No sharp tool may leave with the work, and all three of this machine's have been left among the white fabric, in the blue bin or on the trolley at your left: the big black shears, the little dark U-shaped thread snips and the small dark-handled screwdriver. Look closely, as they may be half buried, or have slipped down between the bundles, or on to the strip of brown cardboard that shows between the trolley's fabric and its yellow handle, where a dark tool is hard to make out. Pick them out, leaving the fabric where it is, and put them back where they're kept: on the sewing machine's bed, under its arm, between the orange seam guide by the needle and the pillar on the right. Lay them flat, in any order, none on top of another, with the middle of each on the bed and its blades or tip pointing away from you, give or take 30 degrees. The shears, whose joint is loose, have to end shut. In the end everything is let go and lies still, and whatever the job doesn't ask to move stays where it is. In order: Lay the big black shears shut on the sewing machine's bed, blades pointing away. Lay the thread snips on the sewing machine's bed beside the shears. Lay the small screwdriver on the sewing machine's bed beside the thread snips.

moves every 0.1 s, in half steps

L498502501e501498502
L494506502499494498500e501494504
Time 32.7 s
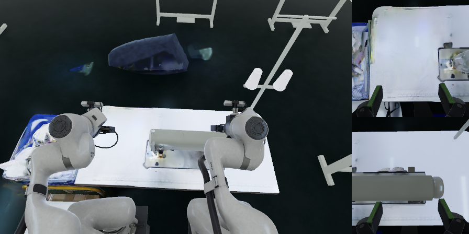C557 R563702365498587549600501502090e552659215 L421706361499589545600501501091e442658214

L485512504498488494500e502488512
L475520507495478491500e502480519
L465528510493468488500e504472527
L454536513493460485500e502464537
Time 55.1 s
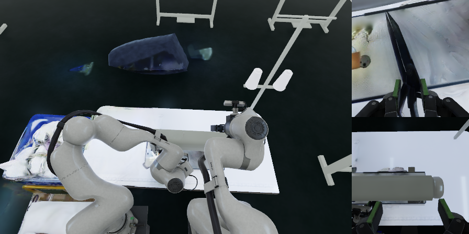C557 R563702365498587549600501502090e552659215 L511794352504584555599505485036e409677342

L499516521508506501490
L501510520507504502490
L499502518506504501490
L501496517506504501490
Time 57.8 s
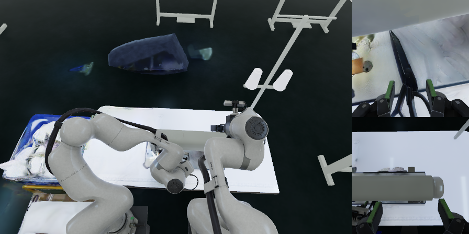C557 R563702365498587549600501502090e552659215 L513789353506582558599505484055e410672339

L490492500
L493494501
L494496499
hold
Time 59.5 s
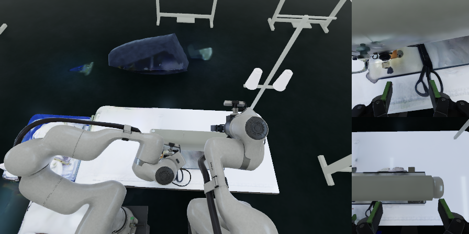C557 R563702365498587549600501502090e552659215 L497757345501588547599506487065e380669312

L420368490494484489500e382600397
L418368494502480493500
L420372503512472498500
L421374510518466503500
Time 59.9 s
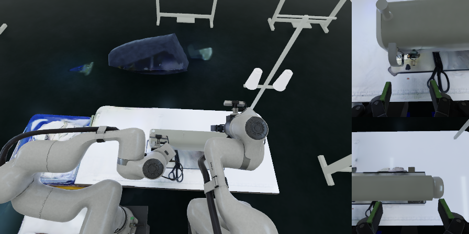C557 R563702365498587549600501502090e552659215 L483738345495587549600506500066e368677298

L428384519522462508500
L433392525524458511500
L458428521516468507500
L480458516508478504500
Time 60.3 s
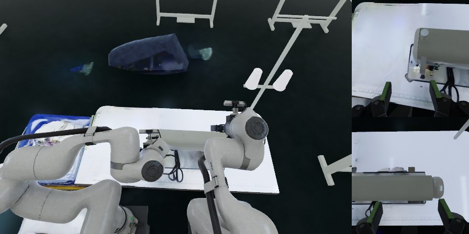C557 R563702365498587549600501502090e552659215 L473724347482581556598511516066e367675293

L494482512503486500500
L499490508502490499500
L501492507502492499500
L501492507500492497500
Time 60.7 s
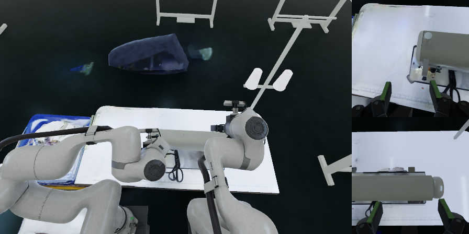C557 R563702365498587549600501502090e552659215 L473723348480580556598511519066e368673292

L502492506500494497500
L504494505
L503498503
hold
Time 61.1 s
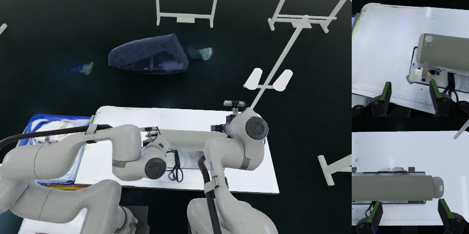C557 R563702365498587549600501502090e552659215 L473722349479580556597510521066e369672292

hold
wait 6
Le499502498
L494500502500498500500e499498493
L489498506500494500500e499494483
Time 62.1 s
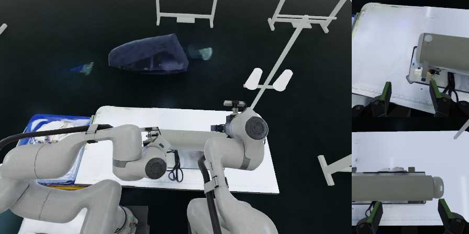C557 R563702365498587549600501502090e552659215 L473722349479580556597510521066e369672292

L479496509500490500500e499486467
L470494514498486501500e501478450
L458492518500482503500e506468431
L453490522500480503500e512458416
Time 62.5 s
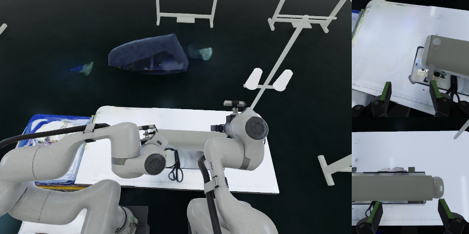C557 R563702365498587549600501502090e552659215 L469722350476581553595511528066e369670288

L449486523500478503500e519450403
L446486525498474504500e530442394
L442486526499472506500e542434387
L438486529498472507500e554430382
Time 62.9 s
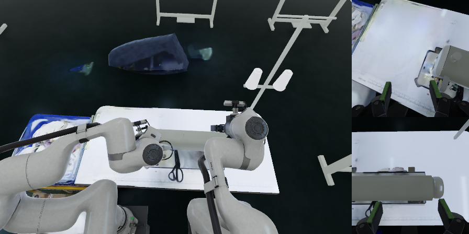C557 R563702365498587549600501502090e552659215 L462721352470582548591510540066e370666278

L436488528498470507500e567426382
L431490529495468507500e580424382
L427492530494466505500e594424387
L424494530494464505500e607422394
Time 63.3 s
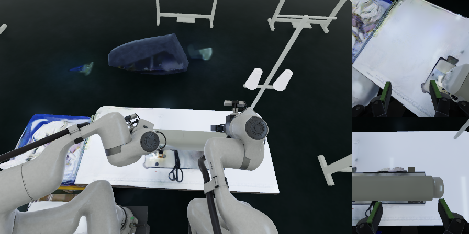C557 R563702365498587549600501502090e552659215 L450720356460583539581512558066e379657261

L420498531491462505500e620424404
L417504531491460505500e634424418
L415510532490458503500e642424435
L413516532490458500500e652428453
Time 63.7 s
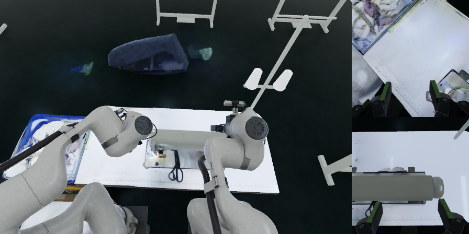C557 R563702365498587549600501502090e552659215 L437720359454585526566513574066e395648248

L408522533489456499500e655430473
L403528532489456499500e656436493
L398534533489454496500e652440517
L394540531488454494500e645444537
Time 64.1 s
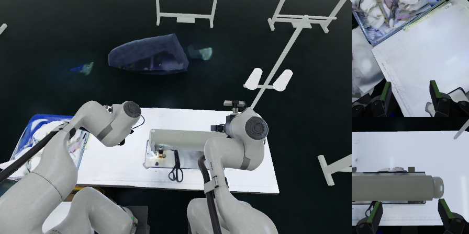C557 R563702365498587549600501502090e552659215 L423723362452587510545514588066e414640245

L387548529488452492500e636450558
L380556527490452490500e622456576
L374564522492452486500e605462593
L367570517493452485500e585468606
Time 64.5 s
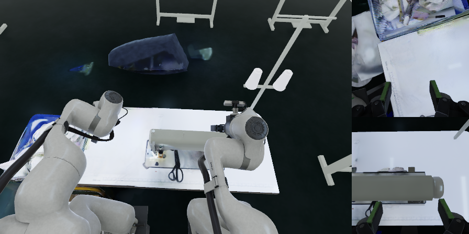C557 R563702365498587549600501502090e552659215 L406730364458591495520515597066e430635253

L362576510493450482500e564474615
L359580503495450481500e542480623
L355586495499450480500e518488624
L354590487501450479500e495494622
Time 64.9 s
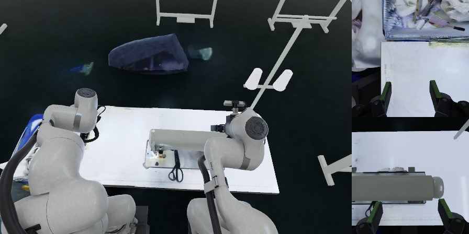C557 R563702365498587549600501502090e552659215 L385741363470594484492514599066e436632268

L352594475504448479500e473500617
L350596466507448477500e453506607
L351596458510448477500e435510595
L353598448512448477500e420516582
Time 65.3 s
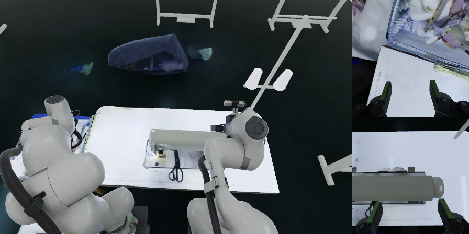C557 R563702365498587549600501502090e552659215 L364753357486597481465513593066e431632281

L356598439515448480500e409520565
L361596429516448482500e402524550
L364594419517450483500e397528534
L369592413519450485500e392530515
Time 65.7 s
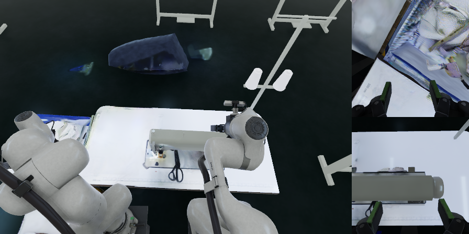C557 R563702365498587549600501502090e552659215 L344766346500599487440510579066e419635288

L375588408523450487500e389532496
L383586404524450488500e390534481
L394582403525452490500e395536469
L404576405524454491500e403536459
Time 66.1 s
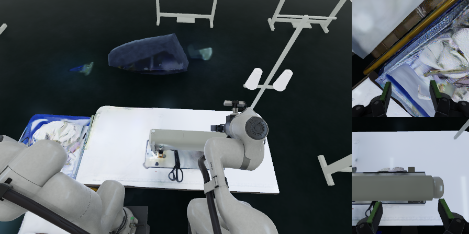C557 R563702365498587549600501502090e552659215 L327777330507600499420507560066e404639286

L412570406523456494500e413538452
L419564409523458497500e422536444
L427558409522460498500e431536440
L434554412520462499500e440534438
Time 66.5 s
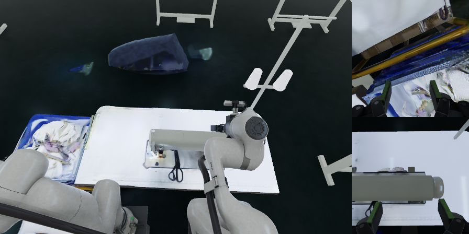C557 R563702365498587549600501502090e552659215 L315786316509599510408504539066e394644279

L444548417520466499500e447532437
L450542425518470501500e457530440
L458538431517474502500e464528442
L464532442514478504500e472524448
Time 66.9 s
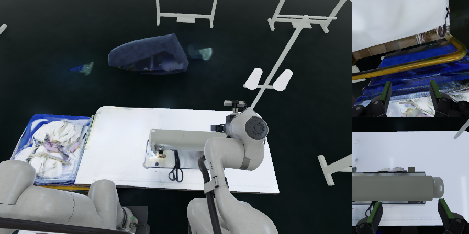C557 R563702365498587549600501502090e552659215 L308791304507598519403503522066e388648272

L471526451511484504500e477520455
L477520462511488504500e483516463
L484514474508492504500e489512473
L489510483507498505500e494508479
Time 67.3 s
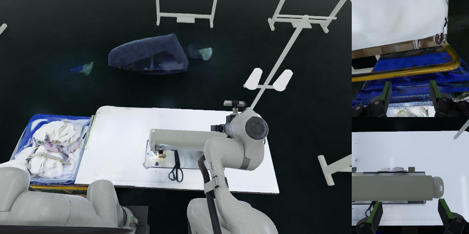C557 R563702365498587549600501502090e552659215 L306794299506597522401502514066e386650268

L492506491504500505500
L495504494504502505500
L497504493504502505500
L497504493
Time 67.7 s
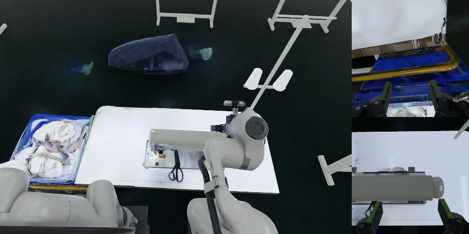C557 R563702365498587549600501502090e552659215 L305794299505597523401501514066e385650267

L500506490
L501506492
L505504496
L506500501
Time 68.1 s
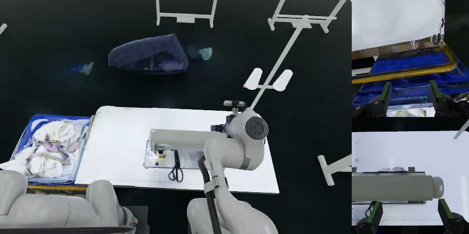C557 R563702365498587549600501502090e552659215 L304795298504597524401500515066e385651266

L504498502
L504498502
L502496499
L503496497
L503496497
L503496497
L500496497
L500496497
L500496497
L493502501e496504501
L470522511e472526500
L439552520503500500500e439558498
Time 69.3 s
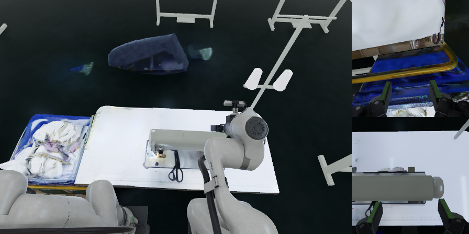C557 R563702365498587549600501502090e552659215 L304795298503597524401500515066e385651266

L405592535e403600498
L382640541e374644503
L374682542e359680510
L382708538e366702518
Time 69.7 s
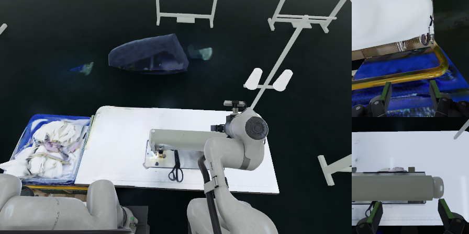C557 R563702365498587549600501502090e552659215 L293805303503597526401498516066e374662266

L399712530e384706524
L419692521495498497500e410688526
L438648512493498498500e439648523
L454596503493498498500e464600519
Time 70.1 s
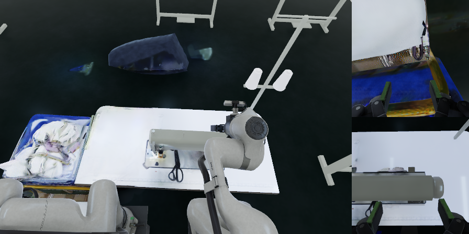C557 R563702365498587549600501502090e552659215 L283832307504596527401500516066e360685269

L466554499493496501500
L476530496493498501500
L485522494493498498500
L491522495493498498500
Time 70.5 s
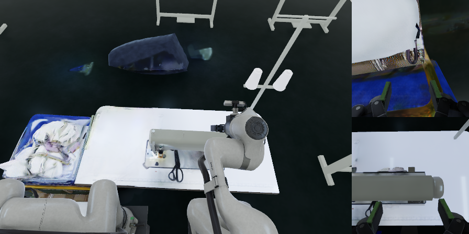C557 R563702365498587549600501502090e552659215 L280834308503596526401499516066e359690270

L495524494493498498500
L497524497495498497500
L499518498
L499512498
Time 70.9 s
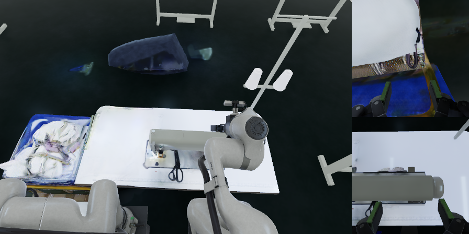C557 R563702365498587549600501502090e552659215 L279837307504597524401500515066e358692271

L499504498
hold
L500496500
L503496500
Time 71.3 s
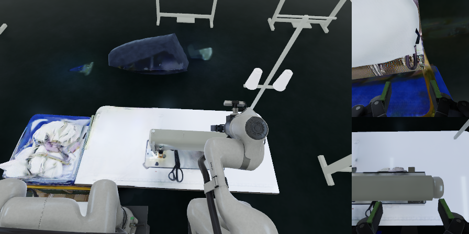C557 R563702365498587549600501502090e552659215 L279837307504597524401500515066e358693271

L503496500
L503496500
L503496500
L503496500
L503496500
L503496500
L501520504502498499491
L499544508503496500491
L497566512503494500485
L490582516504492502493
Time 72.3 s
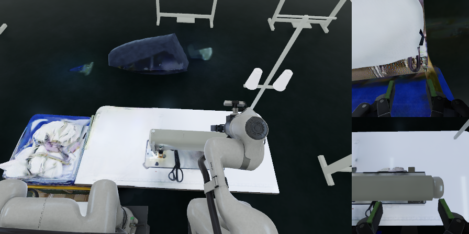C557 R563702365498587549600501502090e552659215 L281841308505597524401502514052e357696271

L484586518504492502492
L478584518504492505500
L477574516502494506500
L478566515502496506500
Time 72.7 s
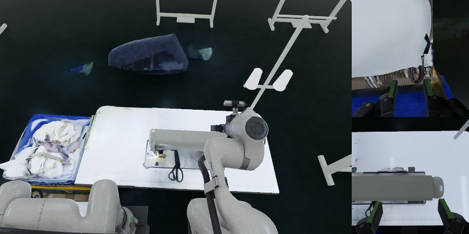C557 R563702365498587549600501502090e552659215 L281851309506597525401503512047e356705272

L479554512502496506500
L479546509501496507500
L479532506501496507500
L483524504499498506500
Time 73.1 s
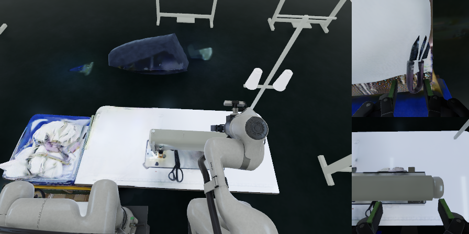C557 R563702365498587549600501502090e552659215 L280856311505597526401502512047e355709273

L487522503
L490520500
L490518500501498504460
L489514499501498504460
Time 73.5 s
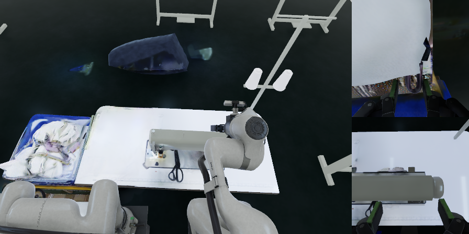C557 R563702365498587549600501502090e552659215 L279857311504597525401502511039e355710273

L489512499501498504460
L496512501501498502467
L500512500501498502470
L500512500501498502470
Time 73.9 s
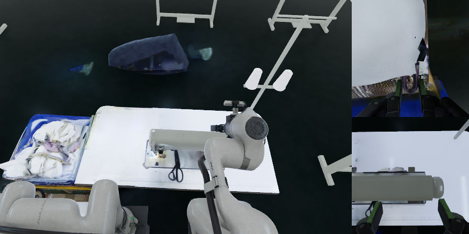C557 R563702365498587549600501502090e552659215 L278857311503597526401501511031e355711273

L500512500500498500470
L500512500
L500512500
L503512500
L503512500
L502502499
L503490497
L504468492
L506446488
L511406468
L522370451
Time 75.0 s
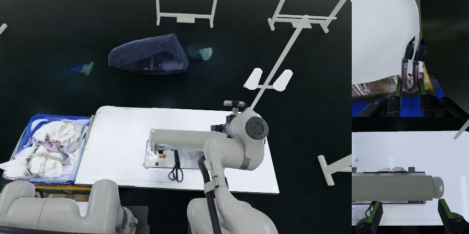C557 R563702365498587549600501502090e552659215 L276853309502597525401499510030e356708273

L537338440
L542364453
L556358458
L575354468503504495490
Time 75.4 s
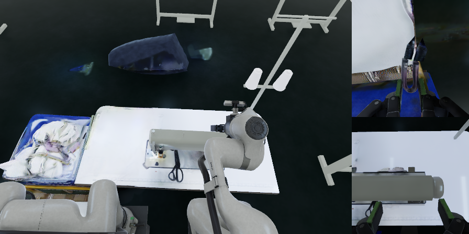C557 R563702365498587549600501502090e552659215 L276837301500597524400498508030e358693268

L587342474503506495490
L580370482503506495490
L589364483502506493490
L596358482502508493490
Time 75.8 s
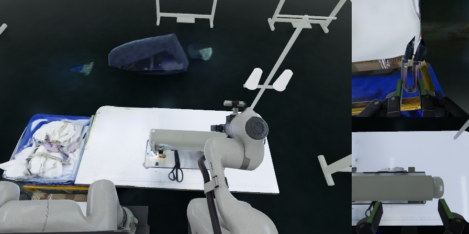C557 R563702365498587549600501502090e552659215 L281821298500597525400498507030e364678265

L585386488502508493490
L571414489501508494490
L559446494501508494490
L550468498502506496490
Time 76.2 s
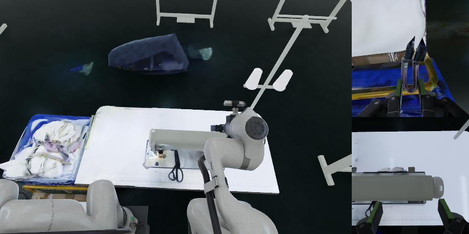C557 R563702365498587549600501502090e552659215 L285811297501597525400499508030e369668264

L542476502502506496490
L537476501502506496490
L530476499503506497490
L522478498
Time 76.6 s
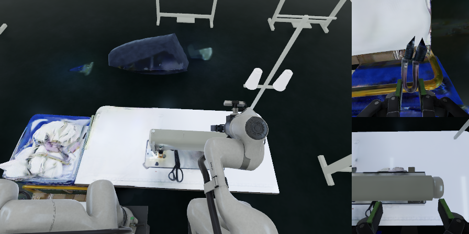C557 R563702365498587549600501502090e552659215 L289809297502597526400500510030e371666263

L513486497
L507494499
hold
L498506504
